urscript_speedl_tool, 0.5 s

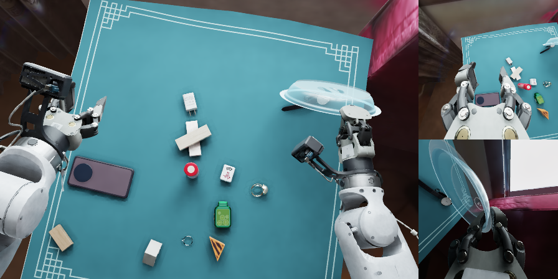R 298 753 189, -1 16 99, 19 -97 16, 10. L -224 656 187, 25 58 77, 95 0 -31, 48. Camera 948, 0 99 16, 100 0 0

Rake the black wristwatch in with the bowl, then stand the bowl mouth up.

speedl(in_tool([-0.004, -0.028, -0.143, 0.00, 0.08, 0.06]), a=5) # right
rq_move(255) # right
speedl(in_tool([0.000, 0.000, 0.000, 0.00, 0.00, 0.00]), a=5) # left
rq_move(154) # left
